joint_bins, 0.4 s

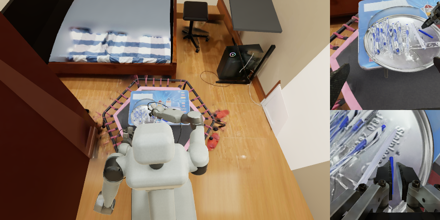R joints -2 78 -70 57 94 -29 22, 601 56 32, 39 23 -89, 52 -86 0, 11. L joints 91 -70 -24 -115 -16 25 -5, 424 211 143, 81 -10 -57, -13 -99 -1, 100. Camera -175 -33 1535, 47 -3 -88, -6 -100 0

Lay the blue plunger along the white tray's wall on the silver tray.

140 96 128 190 151 126 164 177 128 128 128 128 128 128 128 255
